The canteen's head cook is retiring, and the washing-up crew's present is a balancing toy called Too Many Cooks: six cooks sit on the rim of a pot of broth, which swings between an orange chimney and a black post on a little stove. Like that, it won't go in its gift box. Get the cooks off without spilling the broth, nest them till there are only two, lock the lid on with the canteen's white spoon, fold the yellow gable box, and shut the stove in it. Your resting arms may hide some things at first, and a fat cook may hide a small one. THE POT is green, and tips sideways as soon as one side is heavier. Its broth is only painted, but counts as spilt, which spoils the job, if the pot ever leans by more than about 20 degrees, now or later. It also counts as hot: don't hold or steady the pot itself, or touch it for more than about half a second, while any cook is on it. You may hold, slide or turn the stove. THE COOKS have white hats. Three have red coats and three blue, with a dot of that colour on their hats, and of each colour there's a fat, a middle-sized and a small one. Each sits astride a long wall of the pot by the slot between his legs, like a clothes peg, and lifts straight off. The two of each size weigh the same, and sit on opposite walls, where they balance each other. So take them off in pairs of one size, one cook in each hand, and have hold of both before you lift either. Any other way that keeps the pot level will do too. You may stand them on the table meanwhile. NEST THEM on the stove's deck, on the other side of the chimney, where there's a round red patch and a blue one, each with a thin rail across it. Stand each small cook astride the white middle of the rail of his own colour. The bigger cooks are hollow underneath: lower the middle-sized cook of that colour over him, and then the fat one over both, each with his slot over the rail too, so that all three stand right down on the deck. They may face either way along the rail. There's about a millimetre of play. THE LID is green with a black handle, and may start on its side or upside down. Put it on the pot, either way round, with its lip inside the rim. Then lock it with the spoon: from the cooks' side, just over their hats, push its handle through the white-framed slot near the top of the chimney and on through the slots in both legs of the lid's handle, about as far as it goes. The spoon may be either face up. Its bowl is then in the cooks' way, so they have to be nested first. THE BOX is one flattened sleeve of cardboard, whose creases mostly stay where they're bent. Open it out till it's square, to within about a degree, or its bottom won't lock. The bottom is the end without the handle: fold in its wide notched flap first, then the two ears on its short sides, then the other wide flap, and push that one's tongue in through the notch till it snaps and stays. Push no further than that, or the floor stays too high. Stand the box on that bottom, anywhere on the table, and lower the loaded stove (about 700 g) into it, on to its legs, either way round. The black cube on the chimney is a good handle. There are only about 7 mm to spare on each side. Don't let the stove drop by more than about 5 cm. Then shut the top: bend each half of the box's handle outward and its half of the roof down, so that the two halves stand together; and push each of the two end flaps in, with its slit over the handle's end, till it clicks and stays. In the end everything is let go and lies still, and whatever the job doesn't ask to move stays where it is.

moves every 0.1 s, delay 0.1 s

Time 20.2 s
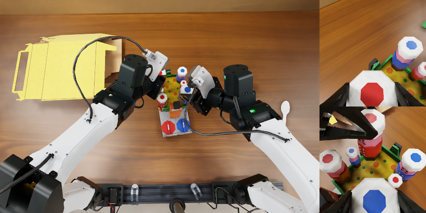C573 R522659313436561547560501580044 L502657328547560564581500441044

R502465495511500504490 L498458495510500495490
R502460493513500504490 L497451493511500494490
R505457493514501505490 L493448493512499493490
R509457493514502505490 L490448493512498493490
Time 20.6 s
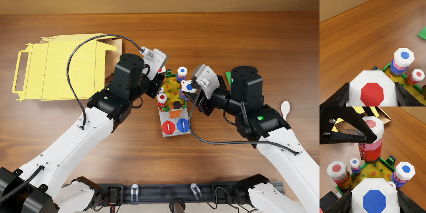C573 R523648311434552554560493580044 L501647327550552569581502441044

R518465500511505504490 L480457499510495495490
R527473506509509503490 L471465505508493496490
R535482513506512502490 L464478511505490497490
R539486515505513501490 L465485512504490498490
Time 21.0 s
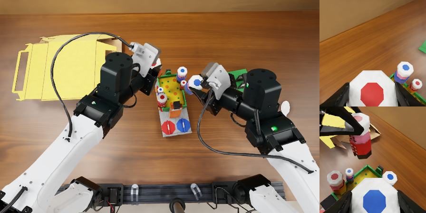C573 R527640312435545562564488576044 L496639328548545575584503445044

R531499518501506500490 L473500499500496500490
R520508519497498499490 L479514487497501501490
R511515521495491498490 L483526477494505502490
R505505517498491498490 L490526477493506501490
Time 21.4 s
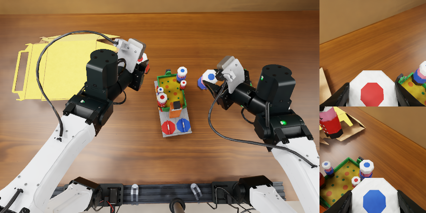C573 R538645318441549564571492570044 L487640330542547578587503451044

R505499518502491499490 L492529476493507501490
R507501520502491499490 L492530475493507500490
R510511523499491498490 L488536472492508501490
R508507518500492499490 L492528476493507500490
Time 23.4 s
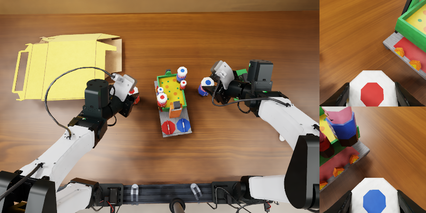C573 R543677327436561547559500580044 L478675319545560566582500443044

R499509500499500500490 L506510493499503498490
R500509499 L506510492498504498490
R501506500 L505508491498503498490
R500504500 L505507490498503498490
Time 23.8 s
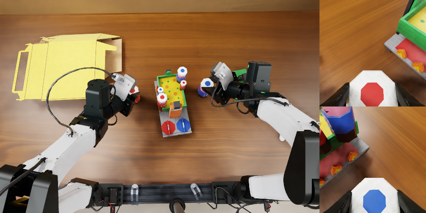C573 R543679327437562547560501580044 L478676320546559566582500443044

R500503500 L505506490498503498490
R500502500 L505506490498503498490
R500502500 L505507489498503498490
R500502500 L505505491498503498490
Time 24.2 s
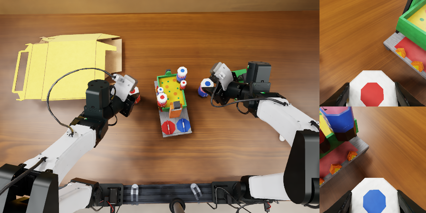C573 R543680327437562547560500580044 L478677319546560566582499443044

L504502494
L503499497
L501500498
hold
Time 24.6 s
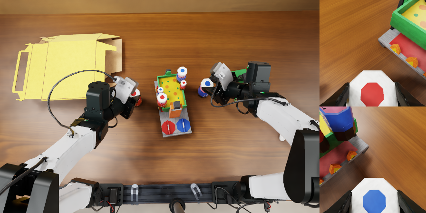C573 R543680328437562547560500580044 L479678318548560564581498441044

hold
hold
R500501499499500501515 L500499500500500500514
R500501499499500501515 L500500499500500500514
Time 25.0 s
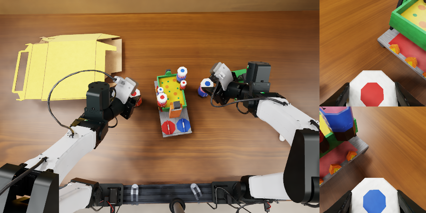C573 R543680328437562547560500580048 L480678318549560564581497441047

R500501499500500501510 L500499500500500501510
hold
hold
L498499501
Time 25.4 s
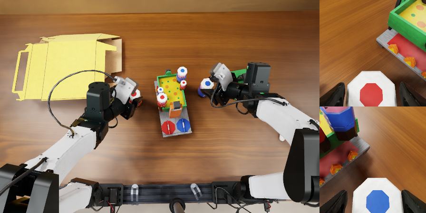C573 R543680327436561547559501580058 L480678317549560563580497440057

R501489504502500500500 L499490504502499500500
R502478508504500500500 L499480508504499500500
R503470507504500499500 L498471507505499500500
R505460509507500499500 L497465507505499500500
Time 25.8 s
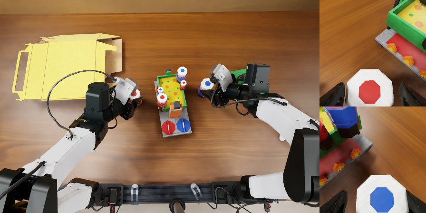C573 R543681326436563544559505580058 L480675316549560563580497440057

R498452509508500499493 L500459503505498500494
R491449509508500498493 L504456501505498500494
R479452508507500499500 L512456497504497500500
R468455507506500499500 L517456495504497499500
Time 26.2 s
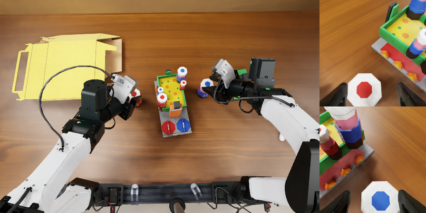C573 R541673326435563544559505581051 L481666314550559563579498439052

R473465506505501499500 L513466498503495499500
R473466508503503499500 L515475496502494500500
R473466509503504499500 L517483494501494500500
R472465509504503499500 L517486493500495500500
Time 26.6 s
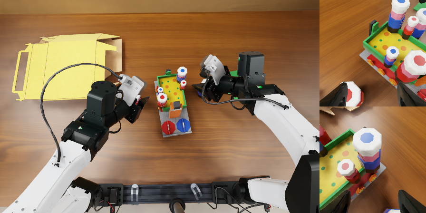C573 R530666325434563541557506582051 L490658308551559562578499437052

R484471509504503499500 L514488496501494500500
R495476509505504499500 L512491498501493500500
R500479509506504499500 L510492499501493500500
R500480508506502499500 L506493501501493500500
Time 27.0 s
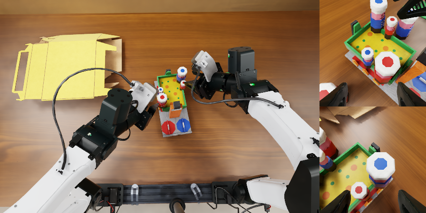C573 R526664326435564541558507581051 L496657303551560562577499437052

R499480507506502499500 L504493503501494500500
R499479507507501499500 L503493503501494500500
R499482505506501499500 L504493503501495500500
R499487504504500500500 L504493503501495500500
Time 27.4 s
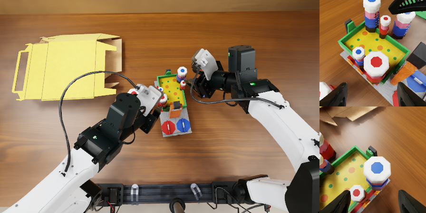C573 R526661327436563544559504581051 L498658302550561562578499438052

R500494502 L504493503501495500500
L503493505502495499500
L501492507502495499500
L499493508502496499500
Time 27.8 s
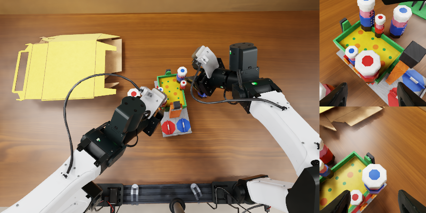C573 R526659328436562545559502581051 L500658300549561562579500438052

L499493508502496499500
L500493507502496499500
L500493507502496499500
L500493507502497499500
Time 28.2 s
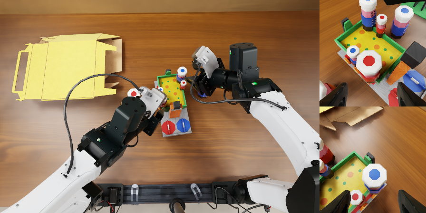C573 R526659328436562545559502581051 L500658301548561563580500440052

L500494506
L500497504
L500500502
hold
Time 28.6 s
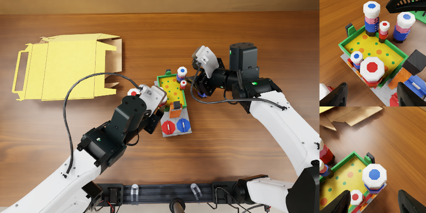C573 R526659328436562545559502581051 L500656302547560565581500441052

hold
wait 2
R497503502500501500500 L502503503
R495506505 L505505506499500500500
R492510508 L507510509
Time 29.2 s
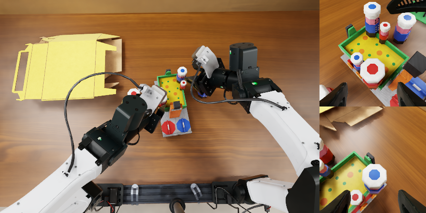C573 R525658328436561546559501581051 L501657303547560565581500441052

R489514509499502499500 L507511509
R490516507497502498500 L505509507498501501500
R491514506497503498500 L505507505
R492512507498503499500 L505505505
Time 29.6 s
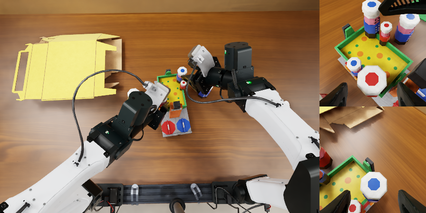C573 R523660330436561546559500581051 L503660306547561564581500441052

R492511507498503499500 L505505505
R493512506498502499500 L504506504
R493512506 L504506505
R492512506 L504506505
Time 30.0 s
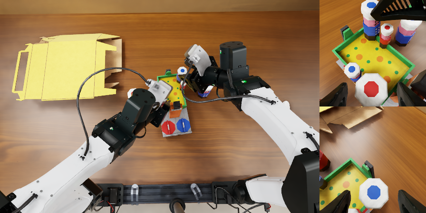C573 R521662332436561547559500581051 L505661308547561564581500441052

R494511505498502500500 L503505503
R496509503498502500500 L501503501
R497508502498502500500
R498508502498502499500
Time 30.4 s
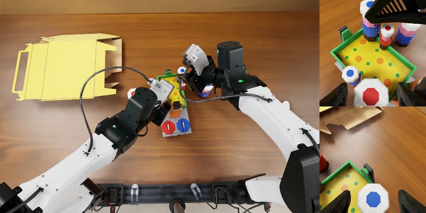C573 R520662332436561547559500581051 L505662309546561564581500441052

R498508501498502499500
R498508501498502499500
R498507501
R499505500
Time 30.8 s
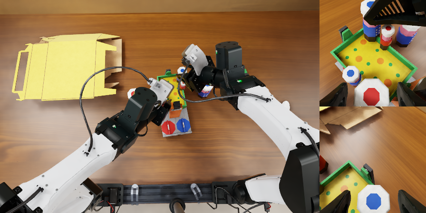C573 R519663333437561547560500580051 L505662309546561564581500441052

R500504500
hold
hold
hold
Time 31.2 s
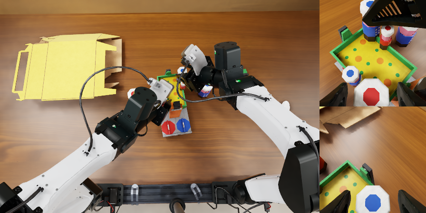C573 R519664333438562548561500579051 L505662309547561564581500441052

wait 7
R499501498
R499501497
R499501498
R500502498
R501502498
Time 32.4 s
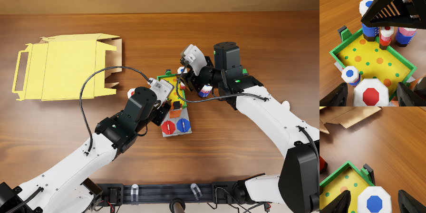C573 R519664333437562548561500580051 L505662309547561564580500441052

R501502498
R501502498
R501502498
R501502498
R501501498
hold
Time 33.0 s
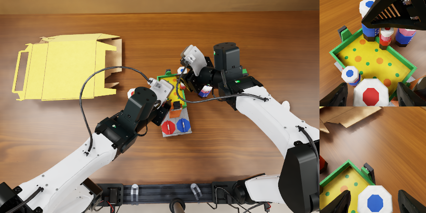C573 R519665332437562547561501580051 L505662309547561564580500441052

hold
hold
R500498500500500500476 L500500500500500500476
R500498500500500500476 L500500500500500500476
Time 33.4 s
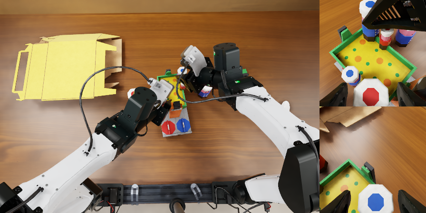C573 R519665332437562547561501580039 L505662309547561564580500441039

R500498500500500500489 L500500500500500500489
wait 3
R500495500501500501507 L500497500501500499506
R500491500502500501500 L500493500502500498500
R500487500503500501500 L499489499503500498500
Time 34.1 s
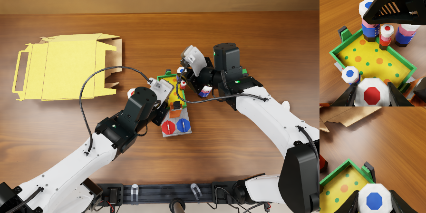C573 R519665332438562547561501579031 L505662309547561564580500441031

R500483500505500501500 L499487499504500497500
R500475500507500502500 L499479498506500496500
R500470500508500503500 L498473497507500495500
R500465498510499503490 L497467495508500494490
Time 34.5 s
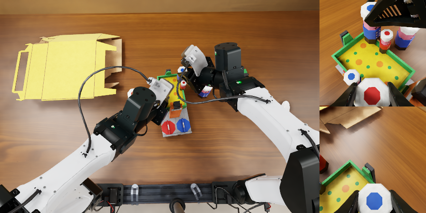C573 R519661332437561549561499579031 L505658309549557566580500441031

R500462497511499504490 L496464495509500493490
R509462501510502503490 L491466498509498494490
R519465505510505503490 L486469501508496494490
R531474512508508502490 L475478509506492496490
